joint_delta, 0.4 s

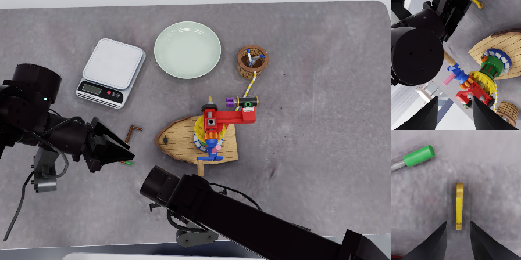R joints 62 116 84 -54 8 -129, 209 29 42, 13 2 -99, -17 99 -1, 22. L joints -8 92 91 -85 47 -145, 276 142 243, -8 -74 -67, 66 46 -59, 31. Camera 148 13 748, 32 0 -95, 0 -100 0

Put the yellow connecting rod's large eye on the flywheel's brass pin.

R494528472558498492501 L500500500500500500501
